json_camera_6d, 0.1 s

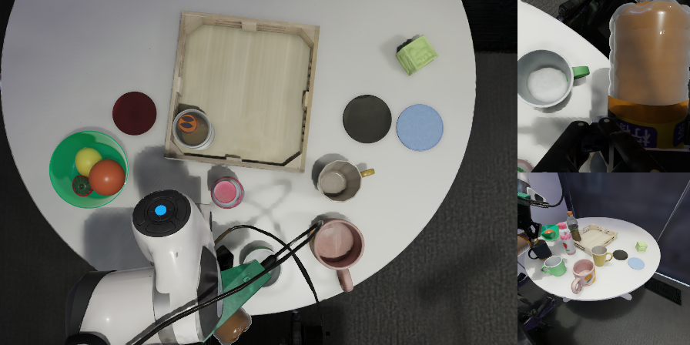R -94 214 904, 6 49 87, -73 62 -29, 58. Camera 1078, 1 -5 -100
{"arm": {"position": [-0.094, 0.214, 0.904], "rotation": [0.679, 0.617, -0.397, -0.731, 0.615, -0.295], "gripper": 0.058}}

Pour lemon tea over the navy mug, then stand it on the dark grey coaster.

{"arm": {"position": [-0.094, 0.224, 0.903], "rotation": [0.682, 0.615, -0.395, -0.728, 0.621, -0.291], "gripper": 0.018}}
